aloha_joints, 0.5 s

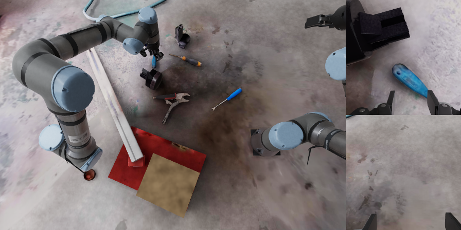R joints -71 -53 -110 -79 82 17, 372 -554 431, 48 2 -88, 0 -100 -2, 88. L joints -119 -116 -96 -58 90 199, 474 85 69, 0 1 -100, 75 66 1, 47. Camera -143 -21 1060, 27 0 -96, -1 -100 -1
[-2.082, -2.023, -1.683, -1.006, 1.573, 3.482, 0.54, -1.244, -0.932, -1.917, -1.378, 1.431, 0.290, 1.00]

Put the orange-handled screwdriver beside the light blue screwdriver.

[-2.249, -2.262, -1.288, -1.163, 1.571, 4.049, 0.54, -1.244, -0.932, -1.917, -1.378, 1.431, 0.290, 1.00]
